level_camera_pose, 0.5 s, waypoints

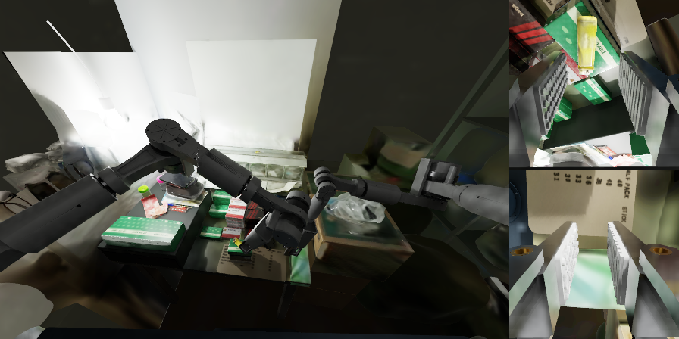R 126 620 331, -21 98 1, 8 0 100, 20. L -24 528 309, -33 90 28, -60 2 -80, 35. Base. Camera 716, 0 58 81, 100 0 0
R531655333479598501508500600020 L494632327467590528440502420035 B500500500

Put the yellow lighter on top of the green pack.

R531655333478598501508500600021 L479627329477596515449501414037
